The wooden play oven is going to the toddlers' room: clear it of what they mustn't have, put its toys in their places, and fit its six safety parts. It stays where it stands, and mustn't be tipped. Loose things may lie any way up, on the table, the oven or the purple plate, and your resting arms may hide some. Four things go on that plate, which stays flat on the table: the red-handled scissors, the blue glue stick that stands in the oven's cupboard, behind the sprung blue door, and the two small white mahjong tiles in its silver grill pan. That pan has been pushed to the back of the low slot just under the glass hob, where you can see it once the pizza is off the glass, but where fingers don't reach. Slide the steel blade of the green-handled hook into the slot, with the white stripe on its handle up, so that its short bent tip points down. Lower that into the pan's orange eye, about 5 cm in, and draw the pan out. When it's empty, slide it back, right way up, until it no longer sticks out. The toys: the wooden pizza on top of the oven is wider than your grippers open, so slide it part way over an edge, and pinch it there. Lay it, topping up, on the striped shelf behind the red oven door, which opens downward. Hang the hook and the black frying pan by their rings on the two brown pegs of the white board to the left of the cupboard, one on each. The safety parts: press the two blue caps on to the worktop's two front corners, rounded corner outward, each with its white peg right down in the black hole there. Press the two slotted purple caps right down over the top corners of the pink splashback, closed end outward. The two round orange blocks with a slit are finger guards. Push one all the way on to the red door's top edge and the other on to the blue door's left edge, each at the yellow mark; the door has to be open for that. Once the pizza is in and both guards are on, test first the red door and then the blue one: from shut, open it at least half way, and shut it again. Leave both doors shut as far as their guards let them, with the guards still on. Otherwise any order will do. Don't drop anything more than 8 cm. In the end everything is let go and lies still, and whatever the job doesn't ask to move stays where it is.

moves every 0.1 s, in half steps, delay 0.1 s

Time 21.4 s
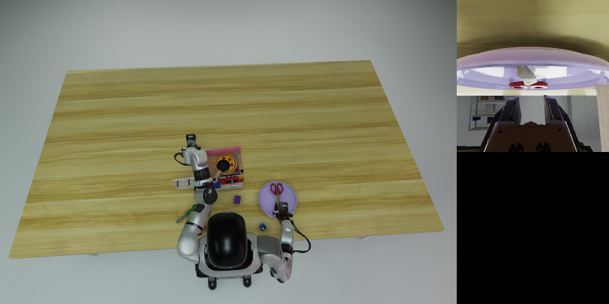C563 R561815344494549587400500493023e551774264 L461755388492577564401501486030e477730324

hold
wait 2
L498504498
L496508498
L494512498
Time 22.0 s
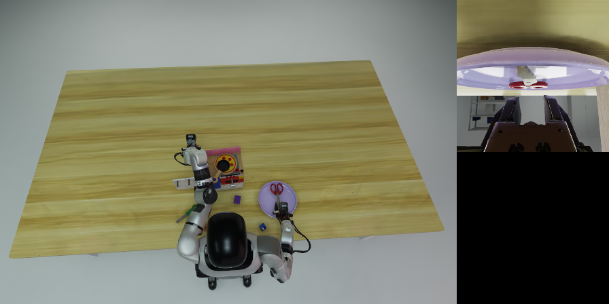C563 R561815344494549587400500493023e551774264 L461755388493576564401502487030e477730324

L492514498
L496514498
L498514500
L498514500
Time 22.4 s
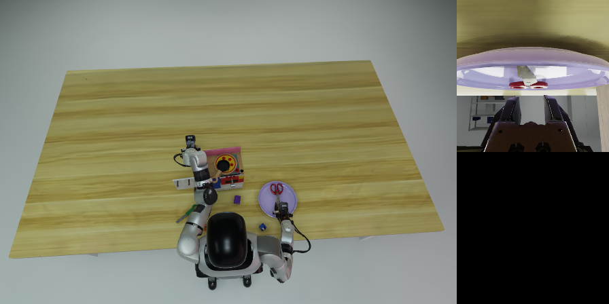C563 R561815344494549587400500493023e551774264 L460757388493576564401502487030e478732324

L498516500
L500516498e516504495
L504514498e518500495
L504514498
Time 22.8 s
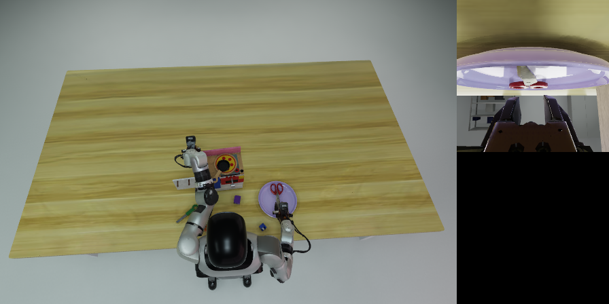C563 R561815344494549587400500493023e551774264 L460758388492576565401501486030e479733323

L504512500
L506514500
L506518500
L506518498
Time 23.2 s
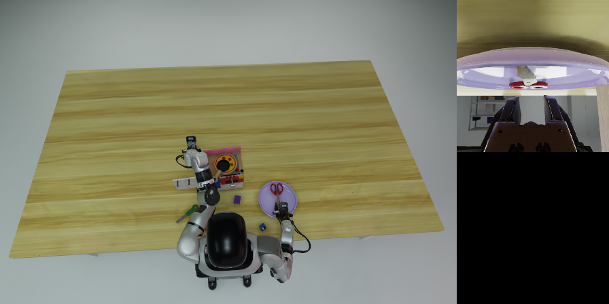C563 R561815344494549587400500493023e551774264 L460758388491576565401501485030e480732323

L506516498
L504516498
L506516498
L506516498
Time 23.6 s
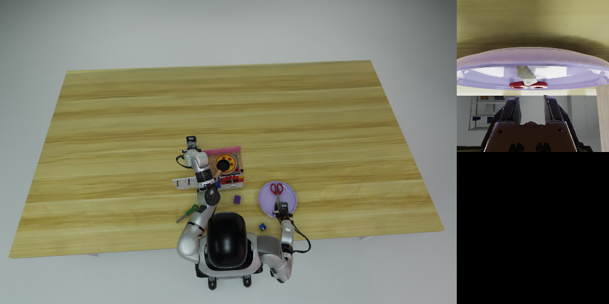C563 R561815344494549587400500493023e551774264 L460758389491575565401501485030e480733323

L504516496
L504508498
L502508500
L502506500
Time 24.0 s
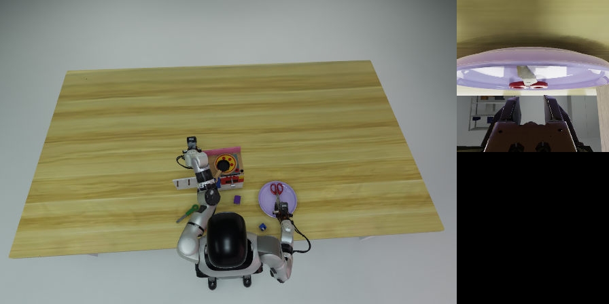C563 R561815344494549587400500493023e551774264 L461760388491576564401501485030e480733323

L502504500
hold
L502496500
L502496500
L502496500
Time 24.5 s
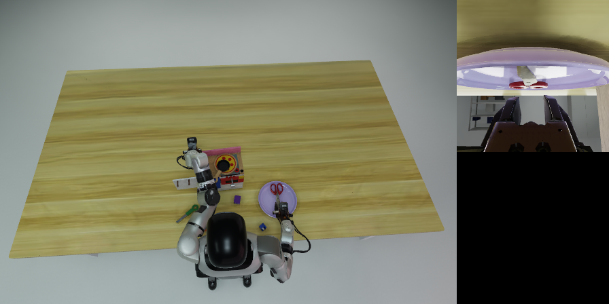C563 R561815344494549587400500493023e551774264 L461761388491577564401501486030e480733323

hold
L502496500
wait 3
L502504498
L502510496498500498490
L502518494
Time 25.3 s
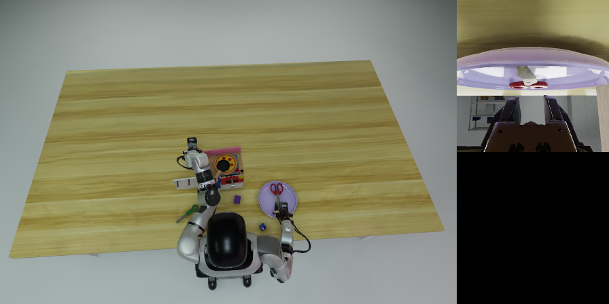C563 R561815344494549587400500493023e551774264 L461761388491576564401501486030e481734323

L502526492494500496490
L500530492492498496490
L504534490490500496490
L504532490490500496490
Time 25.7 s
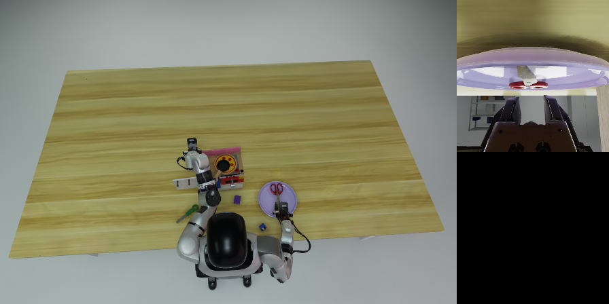C563 R561815344494549587400500493023e551774264 L461761388492576564401501486030e481735323

L502528490490500496490
L504528490490500496490
L502528490490498496490
L502528490492498498490
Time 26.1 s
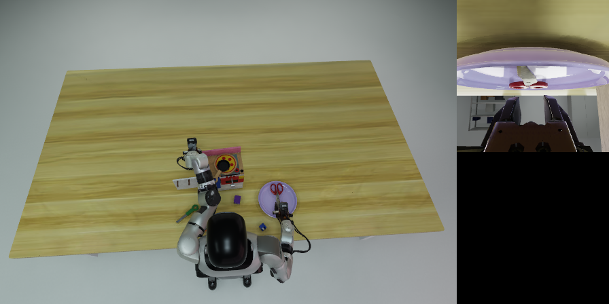C563 R561815344494549587400500493023e551774264 L461761388492576564401501486030e481735323

L502528490492498496490
L502528490492500496490
L502528490490500496490
L502526490490500498490
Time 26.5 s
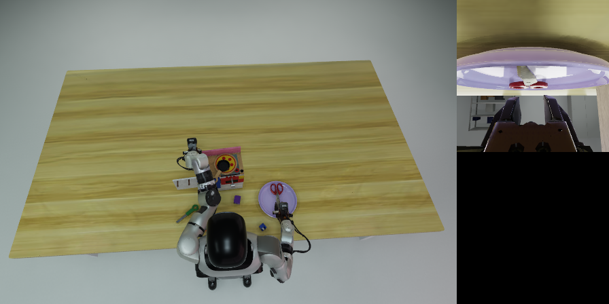C563 R561815344494549587400500493023e551774264 L461761388492576565401501486030e481735323

L502528490492500498490
L502526492492500498490
L500524492492498498490
L502528490492498498490
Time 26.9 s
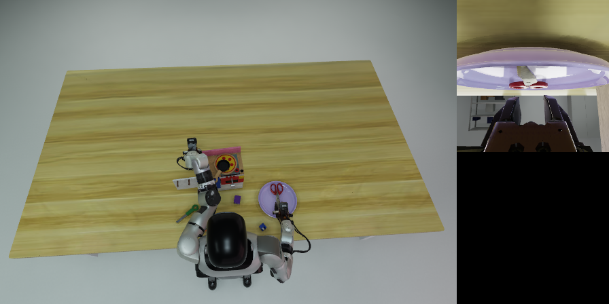C563 R561815344494549587400500493023e551774264 L461761388492576564401501486030e481735323

L502526490492498496490
L500524492492498498490
L502526490492500498490
L502524492492500498490
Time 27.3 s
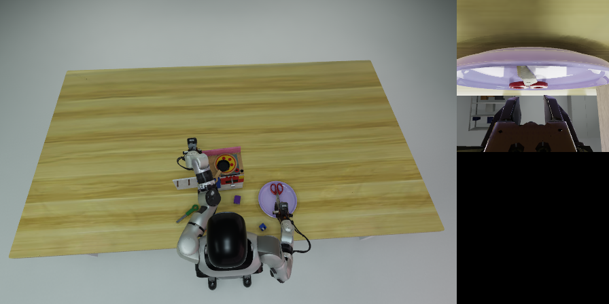C563 R561815344494549587400500493023e551774264 L461761388491576564401501486030e481735323

L500524492492500498490
L502526490492500496490
L502526490492500496490
L500516494496498498490
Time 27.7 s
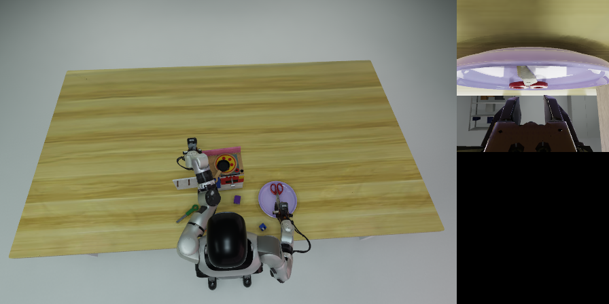C563 R561815344494549587400500493023e551774264 L461761388492576564401501486030e481734323

L498508500498500500490
L496504502500498500518
L496500502500500500518
L496500502500500500516
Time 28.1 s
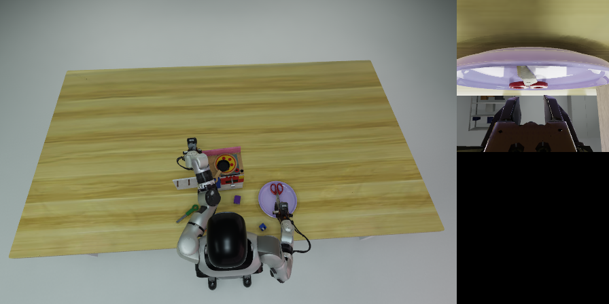C563 R561815344494549587400500493023e551774264 L462762388494577564401503487046e481734323

L490496502
L486496501
L486496501502496504500
L486496501502496504500
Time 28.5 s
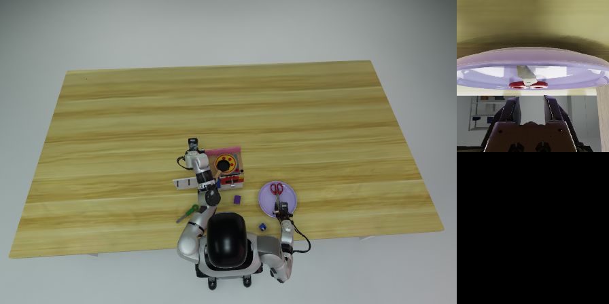C563 R561815344494549587400500493023e551774264 L462762388494577564401503488047e480734323

L486494501502496504500
L490496502
L492496502
L496498502
hold
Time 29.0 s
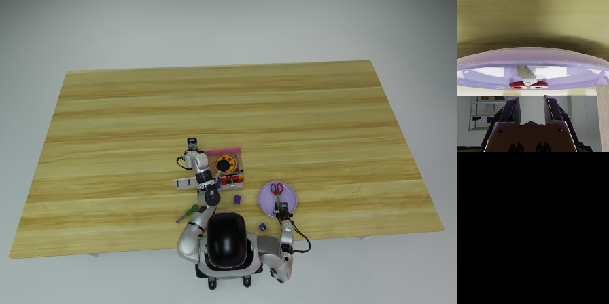C563 R561815344494549587400500493023e551774264 L461762388492576564401502486047e480734323

hold
hold
hold
L502484490
L503470480
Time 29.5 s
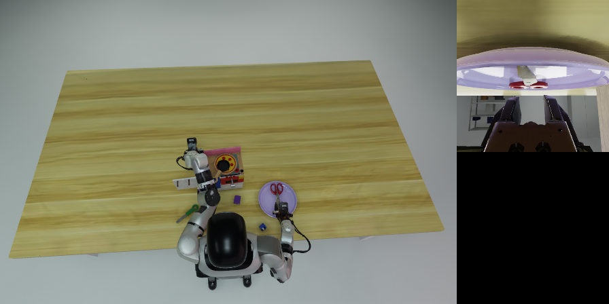C563 R561815344494549587400500493023e551774264 L461762388493576564401502487047e481735323

L502448466504500506500
L500436458509502512500
L491440474524510533500
L482446491537516552500
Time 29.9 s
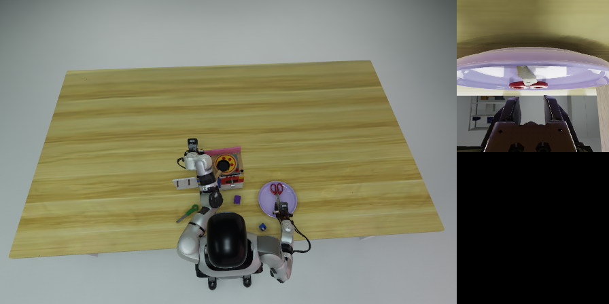C563 R561815344494549587400500493023e551774264 L462753383491573568401497490047e483739321

L488444507549526564492
L489436511555530567492e490588467
L498440510553536567489e470588468
L510444506549544568493
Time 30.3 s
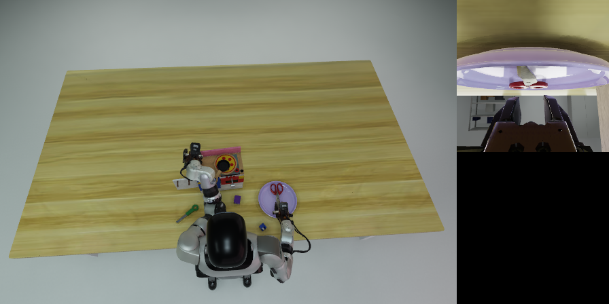C563 R561815344494549587400500493023e551774264 L457748383479547586408461499038e484752315

Re500500500 L524456505532534546500e471548477
Re500500500 L518470503517518521500e478522493
L518488497511524527500
L515506487510538545500
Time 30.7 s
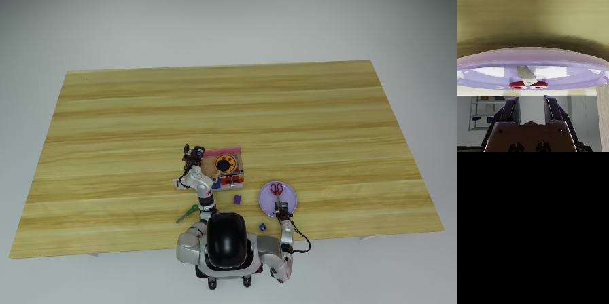C563 R561815344494549587400500493023e551774264 L460743384486530594419441507034e476762311

L525512481509552561500
L537508478507558564500
L541512476503560564500
L537516474501560564500
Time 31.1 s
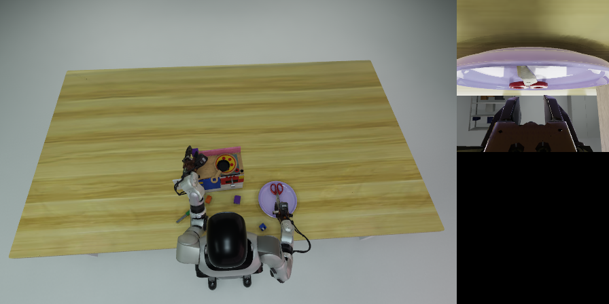C563 R561815344494549587400500493023e551774264 L464746380506525597453415525034e465768306

L535520474501558562500
L533524472501558560500
L531524472499558560500
L527524473499556560500
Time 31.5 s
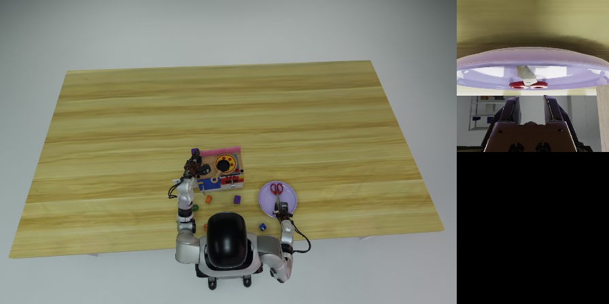C563 R561815344494549587400500493023e551774264 L471749376529532590501406533034e452768304

L523528473497554560500
L523524473499554560500
L521524473499556560500
L521524473499556560500
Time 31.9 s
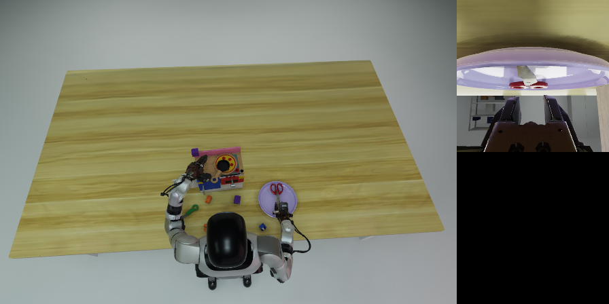C563 R561815344494549587400500493023e551774264 L476754371543547577548416525034e442761305

L519524473499554560500
L519522473499554560500
L517524475499552560500
L515524475499552560500
